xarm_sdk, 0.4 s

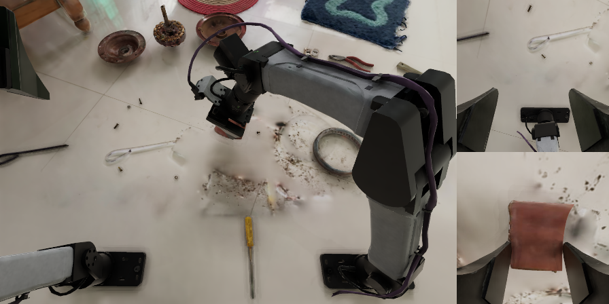R 366 -3 45, 8 37 -92, 95 -30 -3, 62. L 274 354 300, 47 1 -88, 0 -100 -1, 87. Camera 54 8 551, 41 1 -91, 1 -100 0
right.set_servo_cartesian([365.8, -2.6, 45.4, -177.9, -22.3, 71.8])
right.set_gripper_position(602)
left.set_servo_cartesian([274.1, 354.3, 300.3, -179.3, -27.8, -0.5])
left.set_gripper_position(850)

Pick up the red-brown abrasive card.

right.set_servo_cartesian([318.2, 6.7, 65.9, -175.8, -29.0, 95.6])
right.set_gripper_position(495)
left.set_servo_cartesian([274.0, 354.3, 300.4, -179.3, -27.8, -0.5])
